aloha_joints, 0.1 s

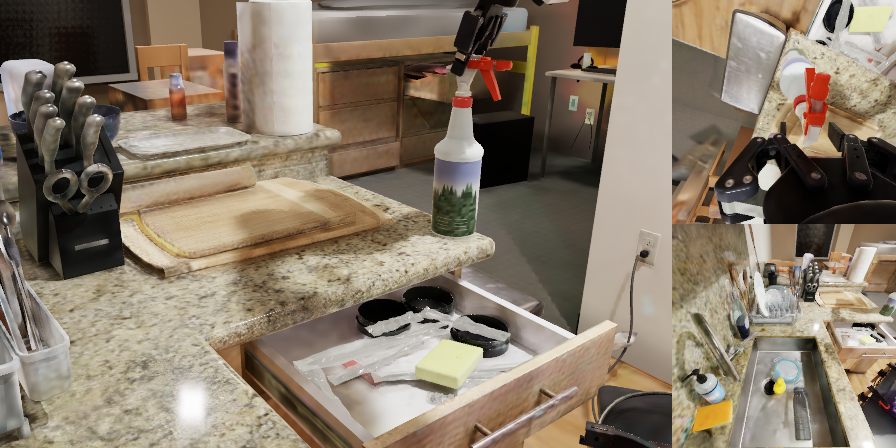R joints -21 13 -37 -98 26 122 -54, 430 -531 296, 33 -8 -94, 25 97 0, 59. Camera 306 559 423, 29 -89 -35, -95 -31 0
[-0.369, 0.231, -0.654, -1.708, 0.448, 2.121, -0.950, 0.67]

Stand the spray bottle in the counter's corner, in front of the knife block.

[-0.367, 0.222, -0.654, -1.714, 0.444, 2.121, -0.950, 0.67]
